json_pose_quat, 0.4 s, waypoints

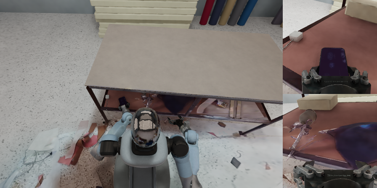R 332 -291 102, 80 26 -54, 25 -96 -11, 104. L 512 194 30, 80 23 -56, 35 -93 12, 75. Camera -172 29 1271, 54 -2 -84, -1 -100 1
{"right": {"position": [0.332, -0.291, 0.102], "rotation": [0.105, -0.873, -0.085, -0.468], "gripper": 0.104}, "left": {"position": [0.512, 0.194, 0.030], "rotation": [0.031, -0.864, -0.184, -0.467], "gripper": 0.075}}

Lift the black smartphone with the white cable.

{"right": {"position": [0.405, -0.184, 0.150], "rotation": [0.228, -0.854, -0.011, -0.467]}, "left": {"position": [0.516, 0.182, 0.082], "rotation": [-0.163, -0.791, -0.298, -0.509], "gripper": 0.033}}
